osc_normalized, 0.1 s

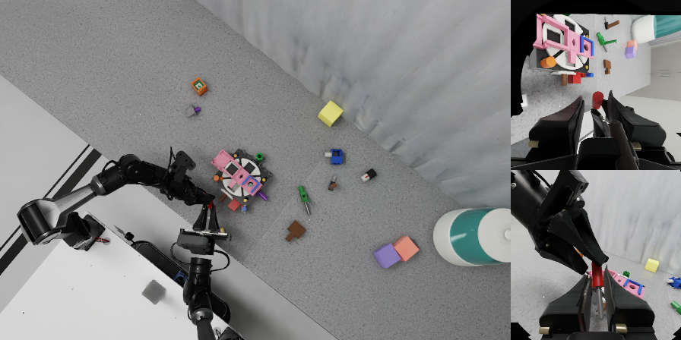R 294 -3 148, 86 52 -1, 51 -84 17, 15. L 310 28 161, 29 -73 -62, -9 -66 74, 34. Camera 274 -165 1503, 13 9 -99, 61 -79 1

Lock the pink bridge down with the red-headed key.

[0.000, 0.000, 0.000, 0.000, 0.000, 0.000, 1.00, 0.008, -0.010, -0.010, 0.000, 0.000, 0.000, 0.30]
